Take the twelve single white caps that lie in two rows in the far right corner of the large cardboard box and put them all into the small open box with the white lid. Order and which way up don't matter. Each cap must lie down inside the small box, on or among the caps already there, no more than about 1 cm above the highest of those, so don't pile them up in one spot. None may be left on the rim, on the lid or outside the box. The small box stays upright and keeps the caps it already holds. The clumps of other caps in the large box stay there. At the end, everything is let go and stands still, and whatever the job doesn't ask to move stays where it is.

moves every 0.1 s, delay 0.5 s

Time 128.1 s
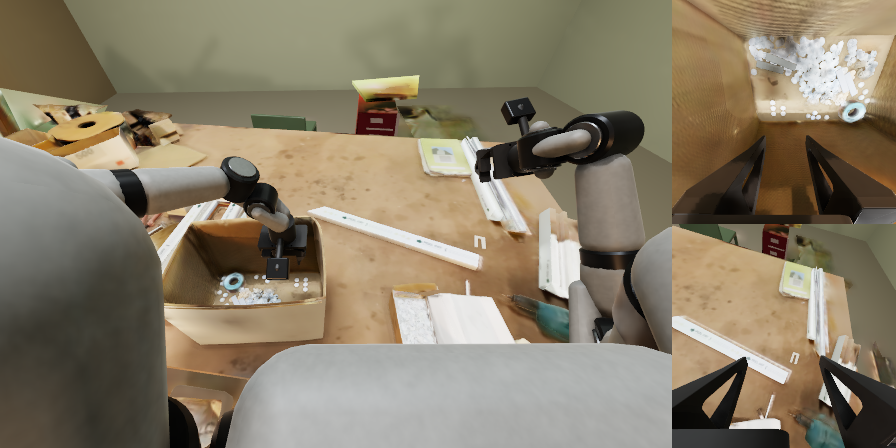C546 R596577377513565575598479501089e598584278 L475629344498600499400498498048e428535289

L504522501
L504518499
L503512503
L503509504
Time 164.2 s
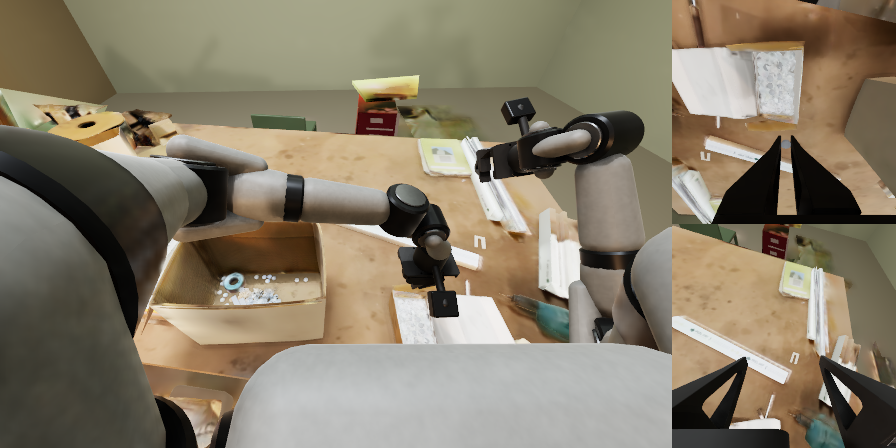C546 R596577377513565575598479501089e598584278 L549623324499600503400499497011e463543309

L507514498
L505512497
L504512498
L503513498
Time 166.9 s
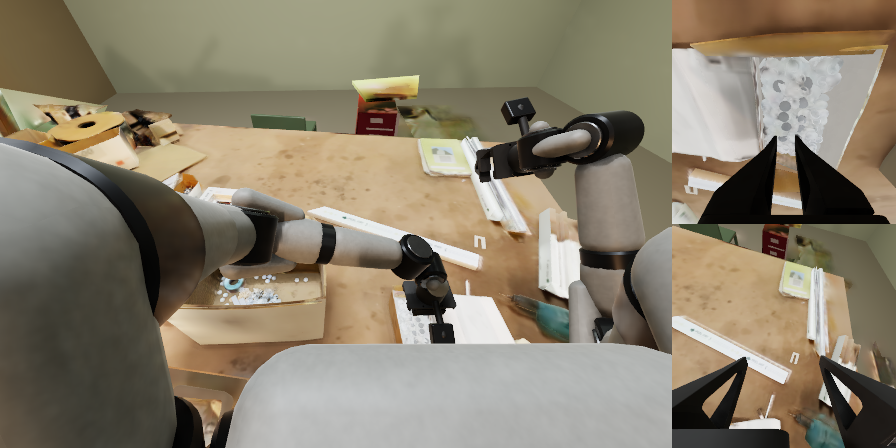C546 R596577377513565575598479501089e598584278 L554643320500600502400500499021e471554308

L475449511
L466455514503499501500
L461460515504499501500
L460471515503499501500
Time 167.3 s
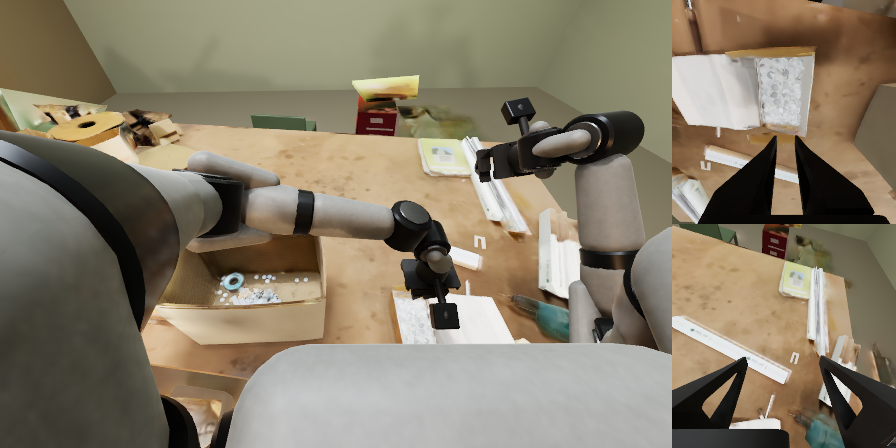C546 R596577377513565575598479501089e598584278 L549622322500600502400500498021e462542308

L463479515503499500500
L466485513503499500500
L468488513503499500500e480480483
L467490514503499500500e481482482
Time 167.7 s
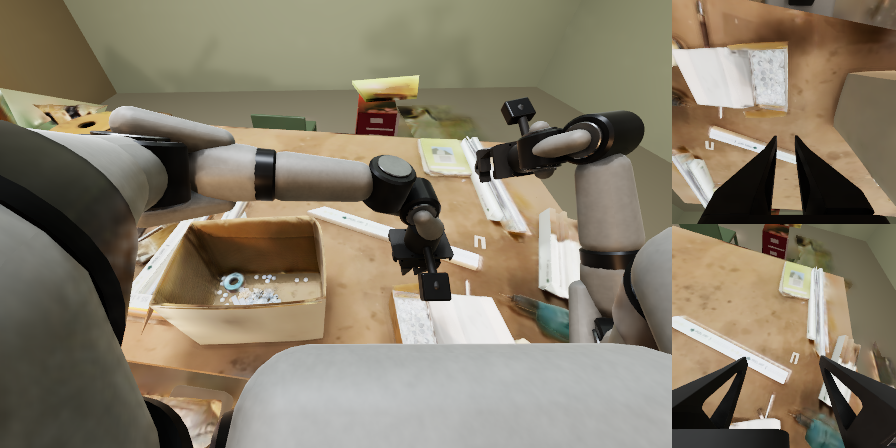C546 R596577377513565575598479501089e598584278 L537605326500600504400500498021e451531305

L467491513503498500500
L465495513503498500500
L466495513504500499500
L466496513504500500500
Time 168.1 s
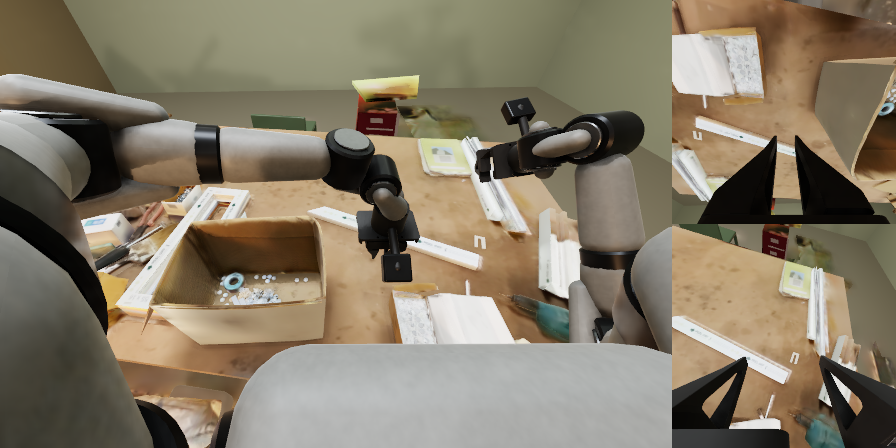C546 R596577377513565575598479501089e598584278 L523599332499600508400499498021e441523298

L465496514504499500500
L466496515504499500500
L465495516504498500500
L466499516504498500500
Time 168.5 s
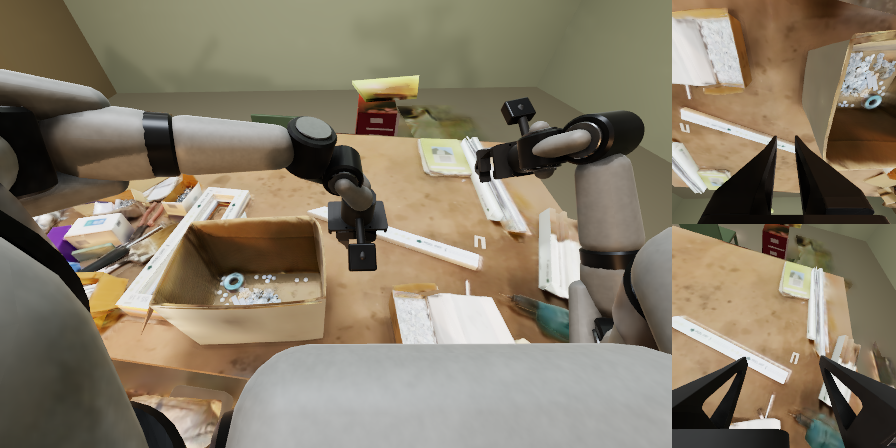C546 R596577377513565575598479501089e598584278 L509599336499599511400499497021e435519292

L465504516504499500500
L467506514504499500500
L470513513503498500500
L474518512503499499500
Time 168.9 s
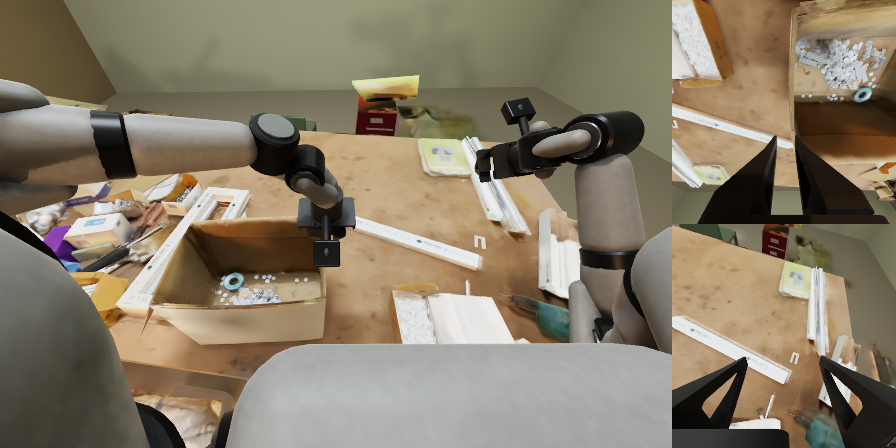C546 R596577377513565575598479501089e598584278 L496599340499599515400499498021e429517286

L476521511
L482525508
L488529508502499500500
L492531507
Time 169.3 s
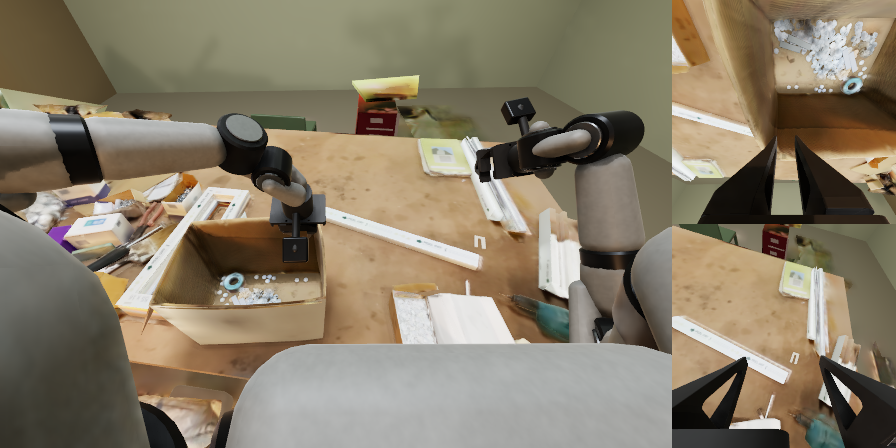C546 R596577377513565575598479501089e598584278 L484602346498598520400499497021e426517282

L498532506
L500534504
L504533503
L504534502e503527507
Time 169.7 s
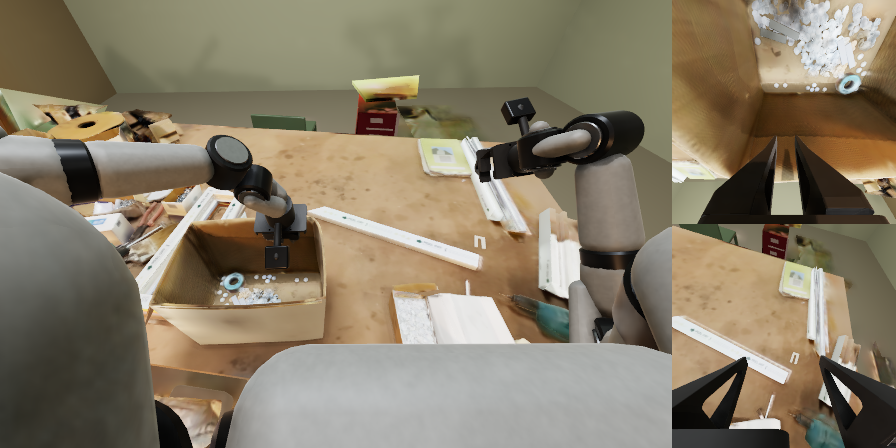C546 R596577377513565575598479501089e598584278 L475613350498597523400499497021e425522282

L504535502e503528506
L504535502
L504531504
L504525506
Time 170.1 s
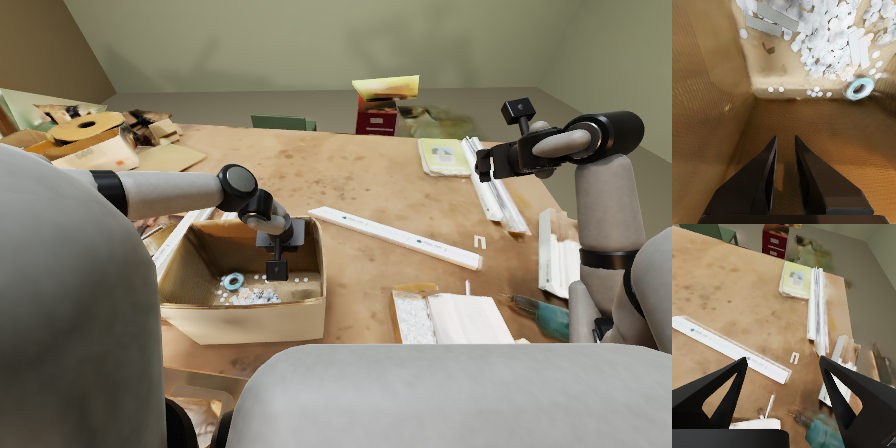C546 R596577377513565575598479501089e598584278 L474627352498597523400499496021e426530285

L504519506
L503515505
L503511506
L503508506
